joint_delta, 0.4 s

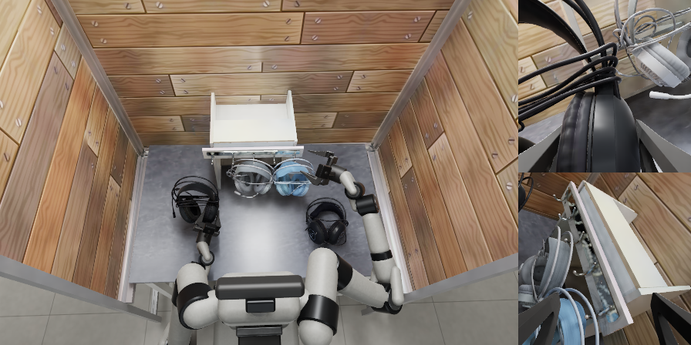R joints 16 56 32 -136 29 -1 -53, 462 -179 440, 54 81 -20, 72 -32 62, 74. L joints 42 29 0 -120 -9 -25 1, 390 183 168, 97 -21 8, -18 -93 -32, 52. Camera -105 16 1394, 48 -2 -88, -2 -100 2

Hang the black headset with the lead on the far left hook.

R500500500500500500500501 L482480497527464446482460
